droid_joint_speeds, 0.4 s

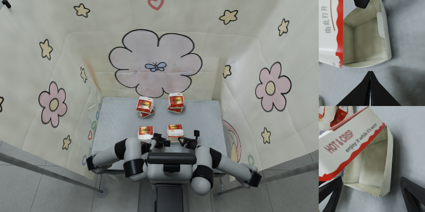R joints 27 81 -23 -134 82 -3 -7, 296 -125 49, 59 65 -47, 16 -67 -73, 84. L joints -4 62 -62 -133 -32 23 -13, 292 12 60, 42 -59 -69, -84 4 -54, 0. Camera -169 44 1326, 51 1 -86, 2 -100 0

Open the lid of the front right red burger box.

[-0.02, 0.04, -0.03, -0.12, -0.18, 0.01, 0.35, 0.08, 0.03, -0.15, 0.00, 0.10, -0.03, -0.03, 0.02, 0.98]
